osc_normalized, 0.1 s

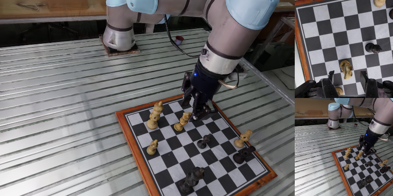R 519 23 112, -1 0 -100, 98 -17 -1, 52. Camera 722 -272 500, -55 39 -74, 42 89 16

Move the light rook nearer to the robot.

[0.000, 0.000, 0.037, 0.000, 0.000, 0.000, -0.16]
